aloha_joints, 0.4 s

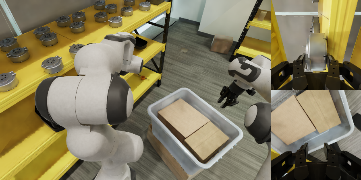R joints 6 37 8 -83 12 107 13, 635 -51 162, -26 24 -94, -77 -64 5, 35. L joints 25 -25 4 -150 100 103 -81, 281 661 440, -21 98 -2, 0 -3 -100, 42. Camera -202 -15 959, 57 40 -72, 58 -82 -1
[0.431, -0.428, 0.072, -2.621, 1.744, 1.797, -1.415, 0.49, 0.103, 0.643, 0.137, -1.448, 0.218, 1.873, 0.229, 0.42]

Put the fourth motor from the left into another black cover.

[0.347, -0.465, -0.052, -2.669, 1.603, 1.663, -1.419, 0.02, 0.103, 0.643, 0.137, -1.448, 0.218, 1.873, 0.229, 0.42]
